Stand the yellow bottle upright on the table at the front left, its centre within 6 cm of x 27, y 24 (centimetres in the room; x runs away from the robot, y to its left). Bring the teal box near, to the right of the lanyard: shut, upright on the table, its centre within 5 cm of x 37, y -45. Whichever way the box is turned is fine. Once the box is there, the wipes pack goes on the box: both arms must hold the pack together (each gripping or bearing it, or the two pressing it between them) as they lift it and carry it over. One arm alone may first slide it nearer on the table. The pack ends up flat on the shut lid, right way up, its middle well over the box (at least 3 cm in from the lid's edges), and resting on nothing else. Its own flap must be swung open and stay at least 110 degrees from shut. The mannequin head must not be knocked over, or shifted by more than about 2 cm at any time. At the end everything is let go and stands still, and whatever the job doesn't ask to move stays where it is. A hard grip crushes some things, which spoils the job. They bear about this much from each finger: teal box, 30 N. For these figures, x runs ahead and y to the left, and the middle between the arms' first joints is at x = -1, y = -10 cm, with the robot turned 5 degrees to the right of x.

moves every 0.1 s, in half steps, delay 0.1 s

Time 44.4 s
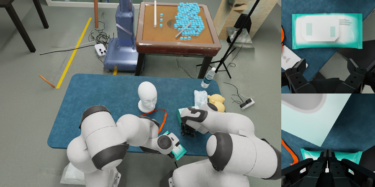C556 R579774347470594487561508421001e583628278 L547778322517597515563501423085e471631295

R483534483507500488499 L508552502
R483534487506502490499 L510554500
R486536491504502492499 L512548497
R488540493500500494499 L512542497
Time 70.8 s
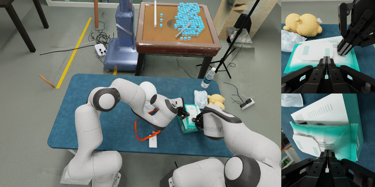C556 R597756368465578552480548415001e592631258 L590754378579562501501501400001e457660350

R498532490490496496499 L549472516494500492499
R498532490490496496499 L555472517492504494499
R498532490490494496499 L557474519488508497499
R498532490490494496499 L559474525486512499499
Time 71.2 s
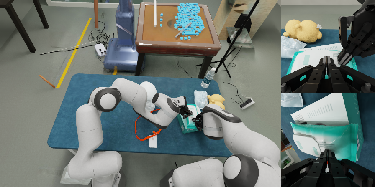C556 R597756368465578552480548415001e591630258 L594751378581559499499500400001e459659349

R498532490488494497499 L561472529486514499499
R498532490488496497499 L562476531484516501499
R498532490488496497499 L563482529484518501499
R498532490488496497499 L563496527482518503499
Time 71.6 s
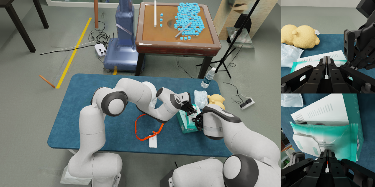C556 R597757368465578552480548415001e591630258 L601748381581558490492495400001e466656344

R498532490488496497499e476488547 L563504525482518505499
R498532490488496497499e474488547 L563516525482518509499
R498532490488496497499 L563522523483518511499
R498532490490494496499 L563532519487512511499
